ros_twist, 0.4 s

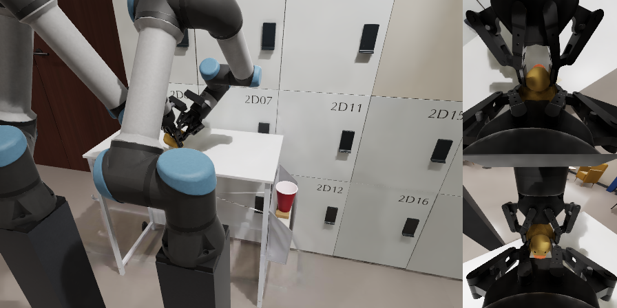R 482 -12 100, -60 48 -64, 54 83 13, 39. L 462 4 79, 34 -8 -94, -55 -82 -13, 64. Camera -460 -460 576, 85 22 -48, 24 -97 -1

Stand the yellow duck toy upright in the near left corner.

right_twist: {linear: {x: 0.005, y: -0.006, z: 0.008}, angular: {x: 0.00, y: 0.00, z: 0.01}}
right_gripper: {position: 0.057}
left_twist: {linear: {x: 0.003, y: 0.001, z: 0.000}, angular: {x: 0.00, y: -0.01, z: -0.01}}
left_gripper: {position: 0.024}
